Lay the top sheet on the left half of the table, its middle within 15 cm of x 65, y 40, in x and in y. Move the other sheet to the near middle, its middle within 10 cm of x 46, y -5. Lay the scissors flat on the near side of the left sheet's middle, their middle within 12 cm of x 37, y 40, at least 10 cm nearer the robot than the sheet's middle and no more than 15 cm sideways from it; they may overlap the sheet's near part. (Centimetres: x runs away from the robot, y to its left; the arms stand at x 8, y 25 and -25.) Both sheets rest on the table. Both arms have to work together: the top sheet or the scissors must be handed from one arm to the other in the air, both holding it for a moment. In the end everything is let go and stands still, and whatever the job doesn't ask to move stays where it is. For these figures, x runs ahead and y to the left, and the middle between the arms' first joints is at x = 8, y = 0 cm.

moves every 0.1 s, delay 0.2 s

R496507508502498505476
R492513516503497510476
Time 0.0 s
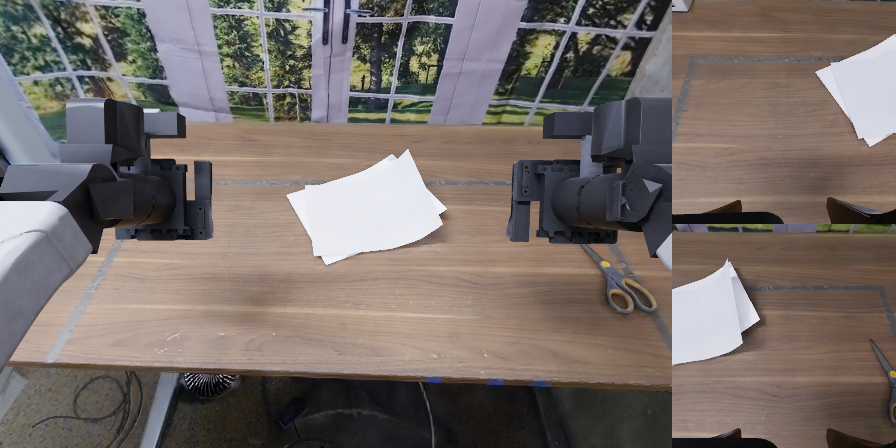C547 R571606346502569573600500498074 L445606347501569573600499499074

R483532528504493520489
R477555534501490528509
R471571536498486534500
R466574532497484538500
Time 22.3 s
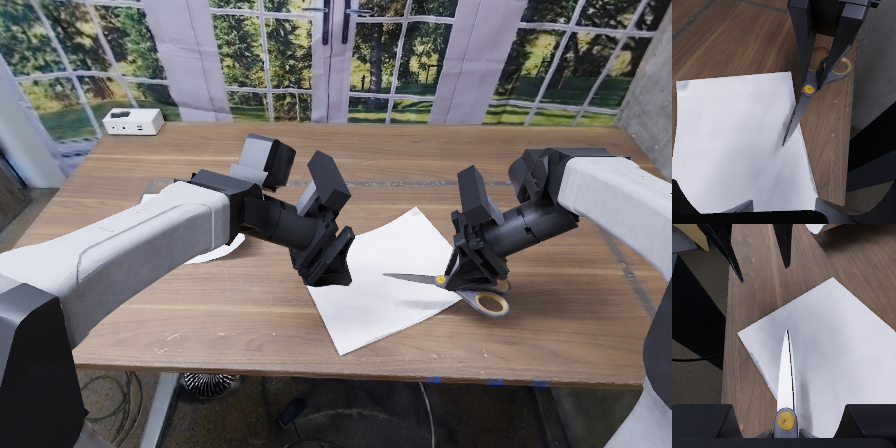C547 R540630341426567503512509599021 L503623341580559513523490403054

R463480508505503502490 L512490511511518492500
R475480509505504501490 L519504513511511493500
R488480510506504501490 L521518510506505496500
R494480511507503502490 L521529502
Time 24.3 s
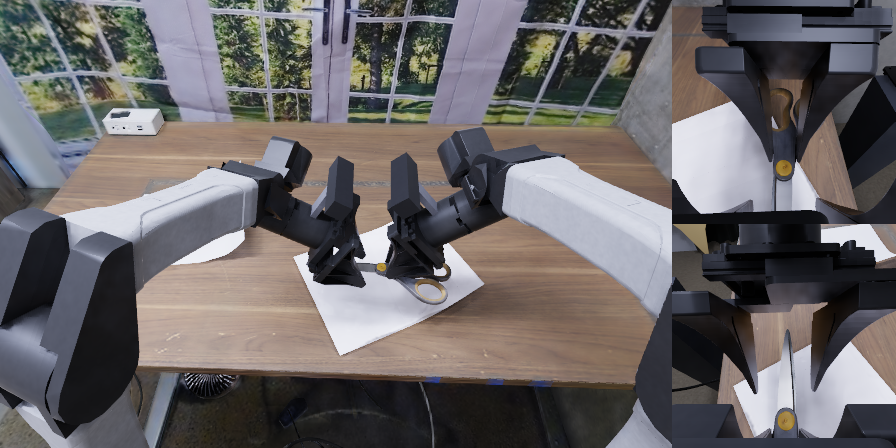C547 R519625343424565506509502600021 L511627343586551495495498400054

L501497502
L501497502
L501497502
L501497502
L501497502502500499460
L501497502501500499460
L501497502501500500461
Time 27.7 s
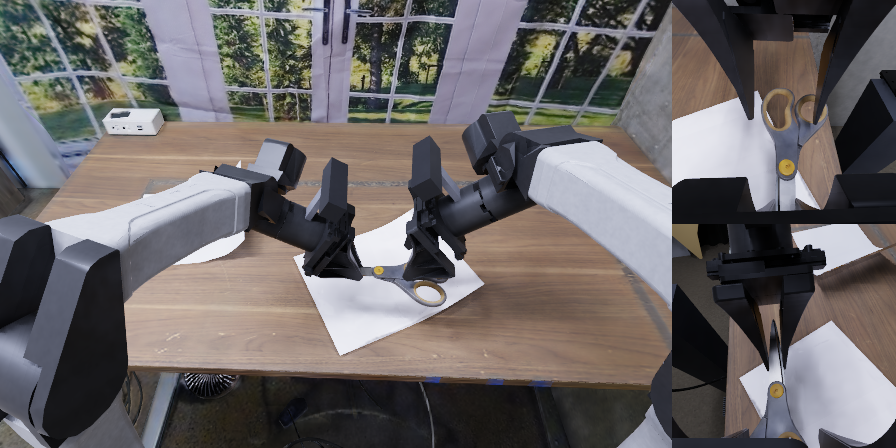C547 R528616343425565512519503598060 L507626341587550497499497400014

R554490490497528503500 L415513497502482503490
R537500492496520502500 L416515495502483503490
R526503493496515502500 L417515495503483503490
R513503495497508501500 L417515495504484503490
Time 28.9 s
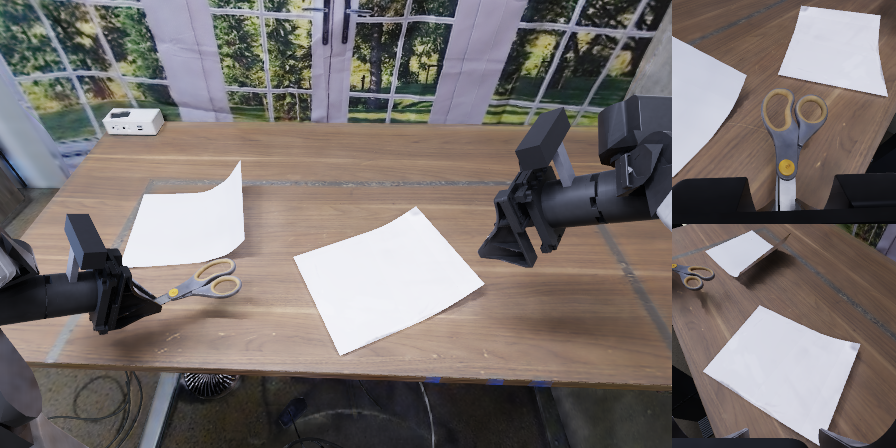C547 R553606342436562545558501581060 L425637334566553553565495424014

R500500498 L469543498502503505490
L482528500502504506490
L489520499501503504490
L491515497499502503490
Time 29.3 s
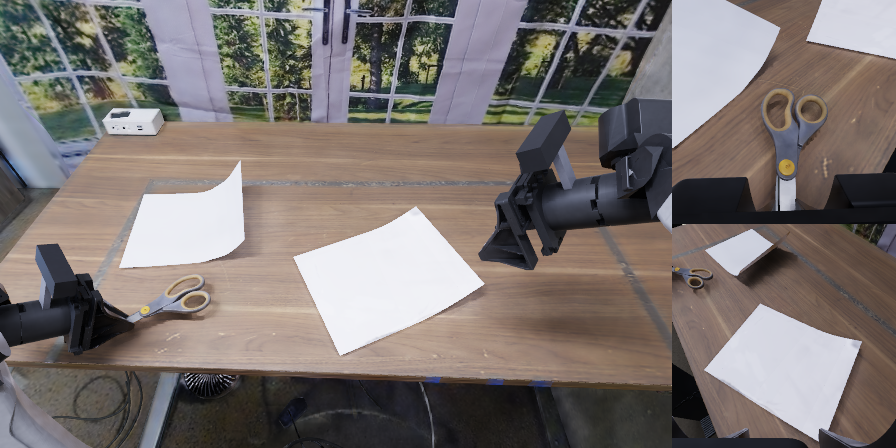C547 R553606341436563545558501581060 L412649333564553556567496426014

L492513496
L493512495
L493512495
L493512495
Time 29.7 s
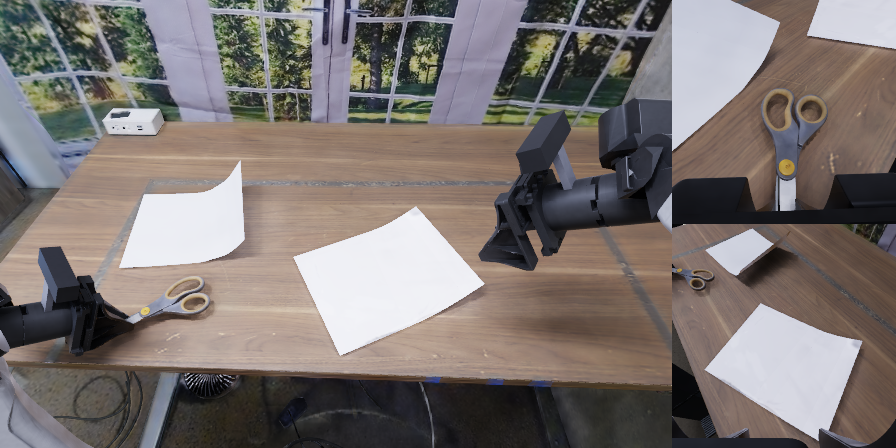C547 R553606341436563545558502581060 L411651334564553556566500425014

L494510496
L495505498
L497501500
L497500501
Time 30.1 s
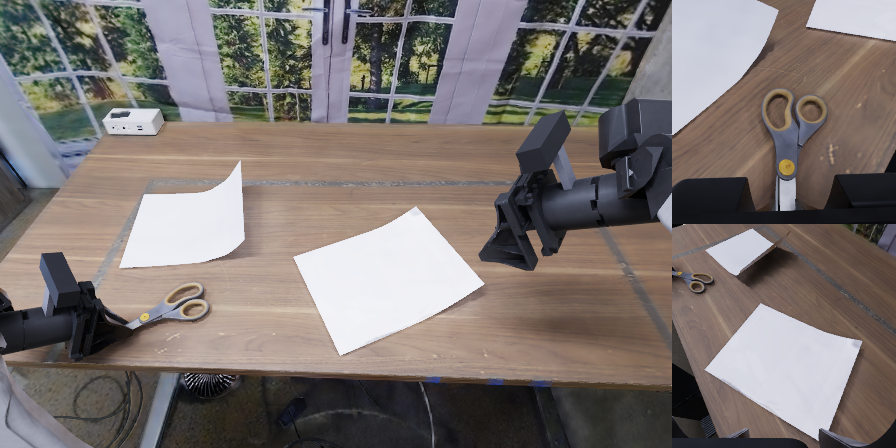C547 R553606341436563545558502581060 L410654333564554555566498425014

L497500501
hold
hold
hold
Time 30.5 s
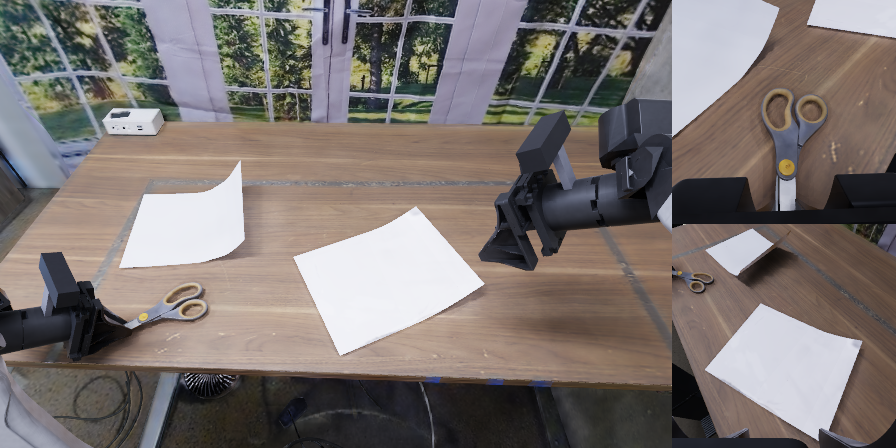C547 R553606341436563545558502581060 L409654333564554555565500424014

hold
L500499500500500500537
L500498500500500500537
L500485500500500500532
L501473500500500500511
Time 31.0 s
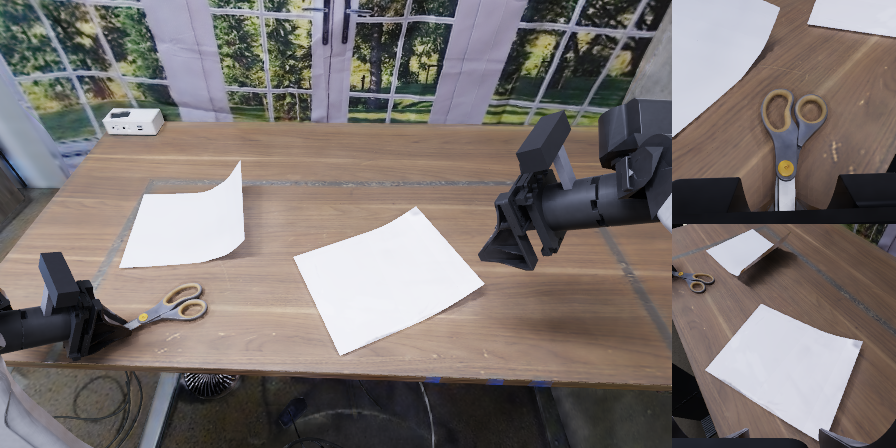C547 R553606341436562545558502581060 L409654333563555555565500424029

L502449503499494502500
L502428506500488505500
L504421508499482505500
L509429508496479503500
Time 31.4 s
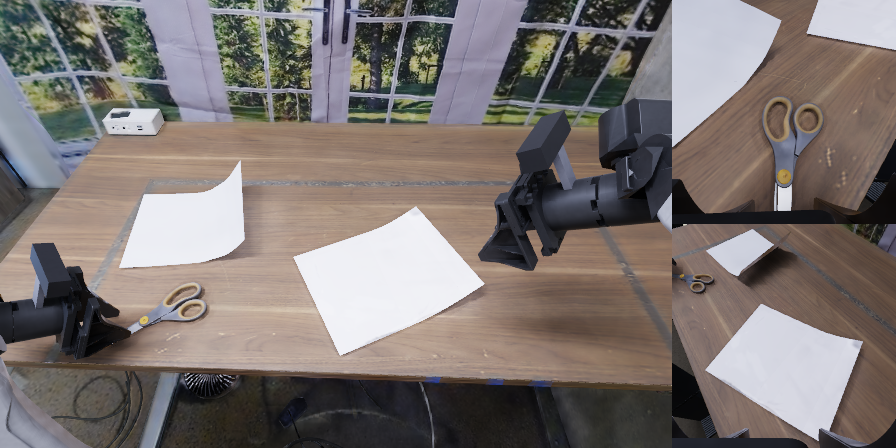C547 R553606341436562545558502581060 L409646333562556555567499426051

L514453503493482498500
L513470500492485495500
L509485498494490495500
L507491498496494497500
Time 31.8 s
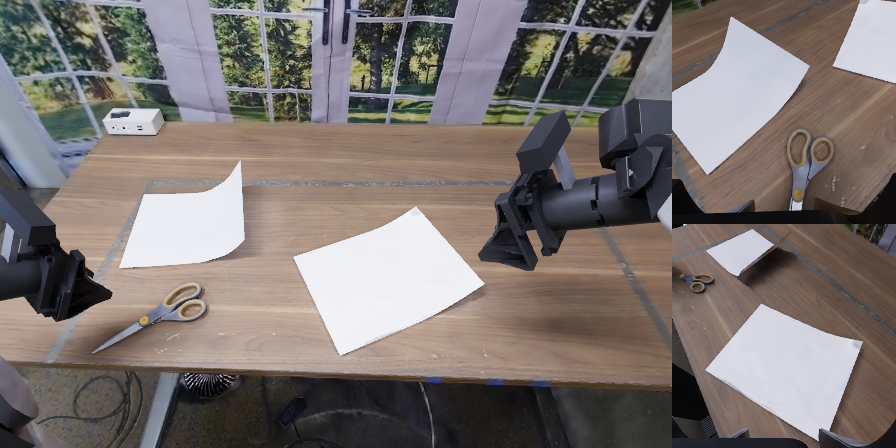C547 R553606341436562545558502581060 L409625336548559565579504439051

L506492499498497499500
L506492500
L506491501
L506491501
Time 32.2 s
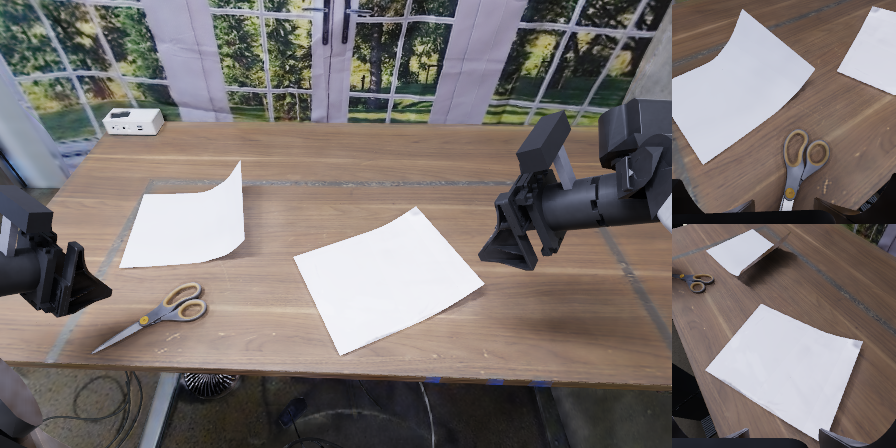C547 R553606341436562545558502581060 L409624335546561565583497444051

L505492501
L502495501
L501498501
hold
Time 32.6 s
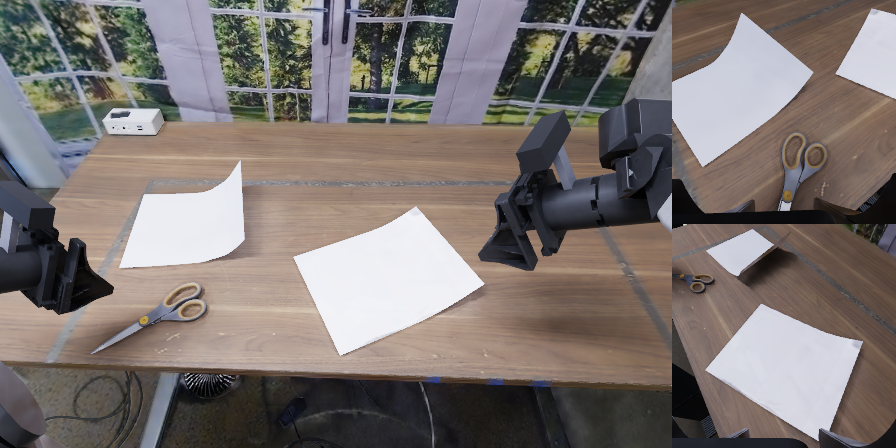C547 R553606341436562545558502581060 L411623335545561566583498445051

hold
hold
hold
hold
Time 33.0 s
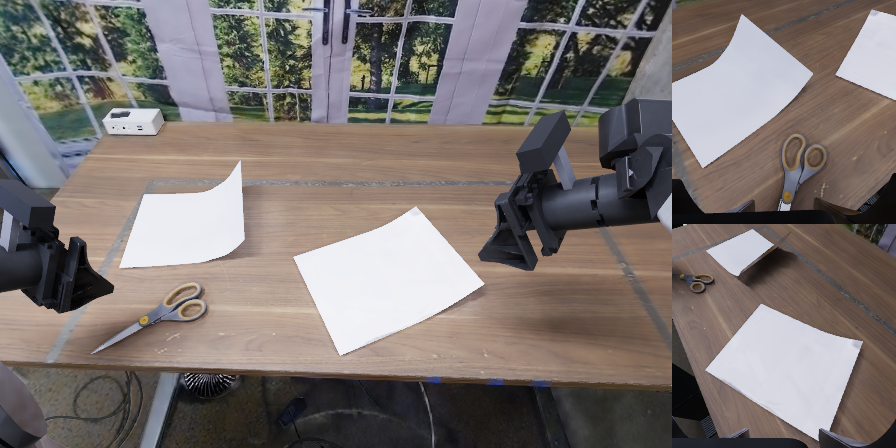C547 R553606341436562545558502581060 L411622336545561566583498445051

hold
hold
hold
hold
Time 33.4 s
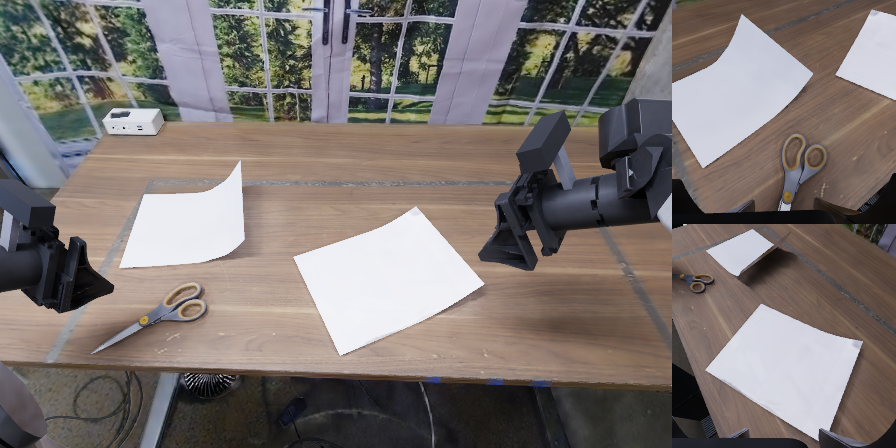C547 R553606341436562545558502581060 L411622336545561566583498445051

hold
hold
hold
hold
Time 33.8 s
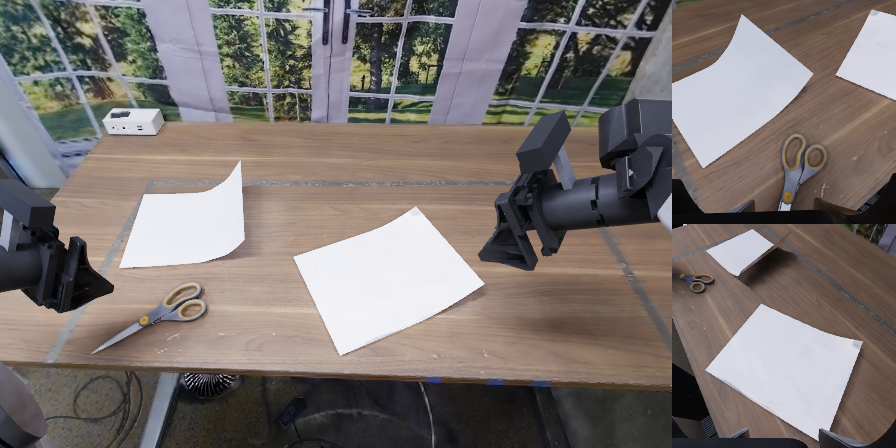C547 R553606341436562545558502581060 L411622336545561566583498445051

done
